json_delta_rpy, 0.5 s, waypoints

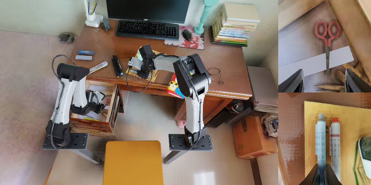R 408 -53 27, 35 35 -87, 91 -36 22, 9. L 292 211 -194, 49 -30 -82, -51 -86 1, 50. Camera -190 -44 824, 50 -1 -87, 1 -100 1

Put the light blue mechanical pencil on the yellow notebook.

{"right": {"position": {"x": 0.0, "y": 0.0, "z": 1.9}, "rotation": {"roll": 0.0, "pitch": 0.0, "yaw": 0.1}, "grip": 0.21}, "left": {"position": {"x": 19.7, "y": -8.8, "z": -14.4}, "rotation": {"roll": 0.1, "pitch": 0.3, "yaw": 0.2}, "grip": 0.35}}
